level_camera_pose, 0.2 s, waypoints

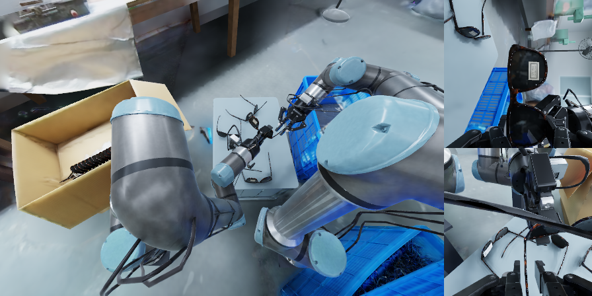R 260 576 375, -56 69 -45, -62 0 78, 22. L 197 565 363, 67 21 72, 15 -98 15, 52. Camera 1129, 0 89 45, 100 0 0
R565644344444569455438500578022 L549641341567521572515402515052

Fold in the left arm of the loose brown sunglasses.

R560636352451573453421485560022 L549641341567521572515402515012
